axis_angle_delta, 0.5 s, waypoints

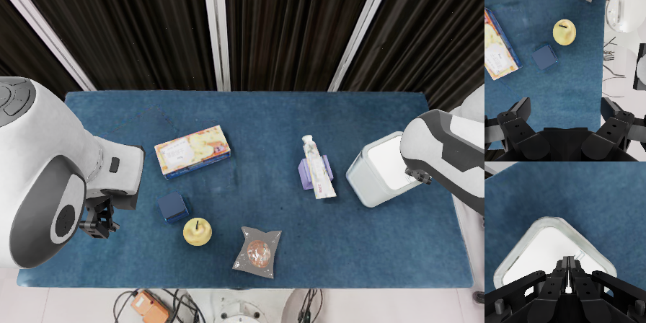R 480 -381 193, -1 0 -100, -94 35 1, 1. L 333 249 317, -2 2 -100, -100 -1 2, 85. Camera 195 14 882, 38 2 -92, 5 -100 1

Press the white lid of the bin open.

right position: -0.4 0.1 -1.6; rotation: 0.21 -0.05 0.98 0.6; gripper: 0.0
